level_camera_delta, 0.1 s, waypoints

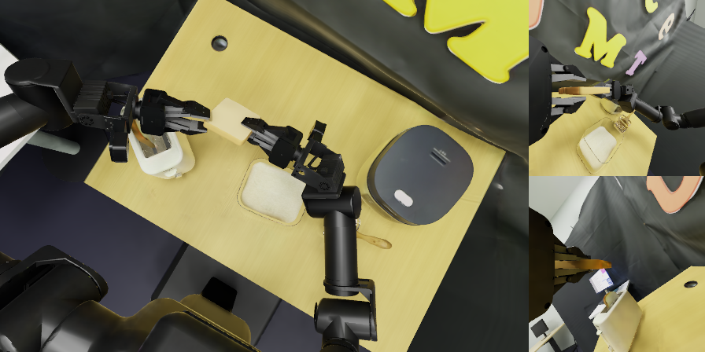R -37 686 169, -88 0 48, -29 80 -53, 14. L -134 650 176, 96 27 -9, -28 80 -52, 32. Camera 1029, 0 100 8, 100 0 0

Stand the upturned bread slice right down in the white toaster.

R500500499500500500498 L516506494500501501487
